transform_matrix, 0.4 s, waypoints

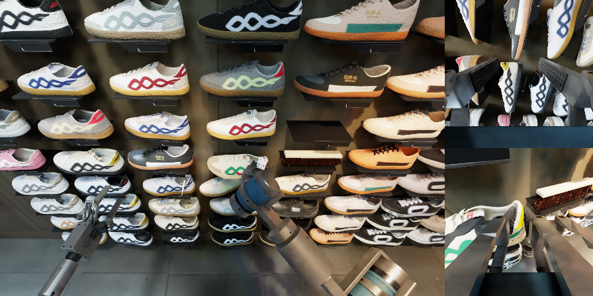R 624 -166 232, 83 -34 -45, -39 -92 -2, 15. L 514 392 177, 99 -12 -2, -4 -16 -99, 77. Base. Camera 51 -1 810, 75 0 -66, 0 -100 0
right matrix: 0.404 -0.393 0.826 0.624 -0.192 -0.919 -0.344 -0.166 0.895 -0.020 -0.446 0.232; gripper: 0.015
left matrix: -0.119 -0.036 0.992 0.514 -0.980 -0.155 -0.123 0.392 0.158 -0.987 -0.017 0.177; gripper: 0.077
base: 0.000 0.000 0.000

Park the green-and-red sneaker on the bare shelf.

right matrix: 0.425 -0.226 0.876 0.568 -0.115 -0.974 -0.195 -0.178 0.898 -0.018 -0.440 0.247; gripper: 0.000
left matrix: -0.119 -0.036 0.992 0.514 -0.980 -0.156 -0.123 0.393 0.159 -0.987 -0.017 0.177; gripper: 0.079
base: 0.000 0.000 0.002
